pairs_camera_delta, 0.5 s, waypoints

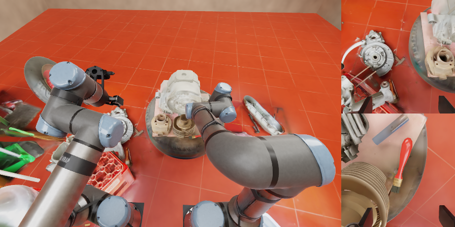R 182 84 1012, -24 66 71, 43 73 -53, 88. L -269 -38 729, 0 20 98, 100 3 -1, 87. Camera 1183, 0 -64 -77

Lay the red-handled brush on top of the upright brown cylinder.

R: position x=+41 y=+45 z=+46 rotation rx=-5.8 ry=+3.5 rz=+15.0
